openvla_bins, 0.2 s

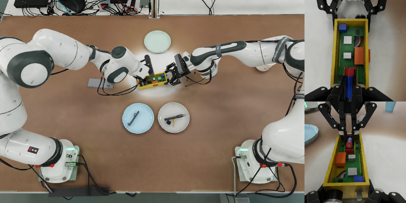R 75 -145 1161, -82 35 45, -20 -92 34, 71. L -38 -130 1131, 33 26 91, 22 92 -34, 16. Camera 1055, -1 -35 -94

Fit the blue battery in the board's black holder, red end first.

128 128 128 128 128 128 88 125 128 128 128 128 128 1
